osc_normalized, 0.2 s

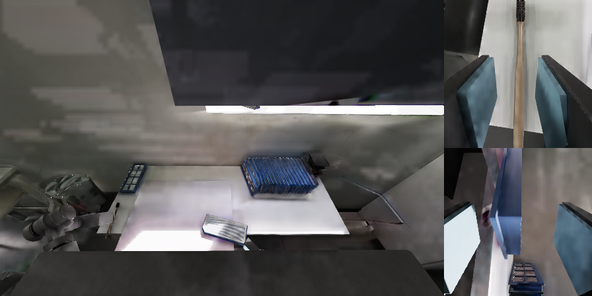R 239 -104 25, 72 69 -1, 0 0 100, 52. L 343 543 66, 47 7 -88, 14 -99 0, 25. Base. Camera 72 2 775, 71 0 -70, 0 -100 -1

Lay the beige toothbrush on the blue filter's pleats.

[-0.107, -0.109, 0.038, 0.002, 0.009, 0.003, -0.70, 0.011, -0.012, -0.147, 0.006, -0.026, -0.013, 0.39, 0.000, 0.000, 0.000]
